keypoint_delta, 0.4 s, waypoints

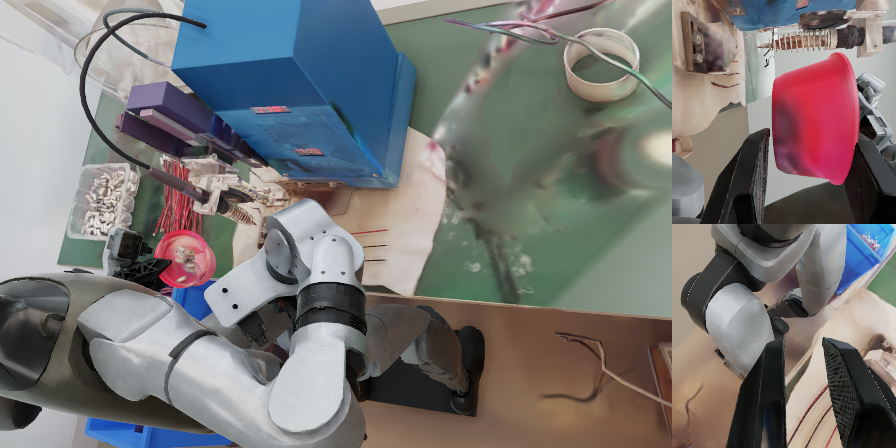R -390 594 114, -65 73 -20, -52 -23 82, 19. L -576 617 183, 97 -1 23, 0 -100 -6, 35. Camera 722, -44 85 28, 89 46 0

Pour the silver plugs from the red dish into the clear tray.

R500500499503502498498500505 L473494499495511522493497522
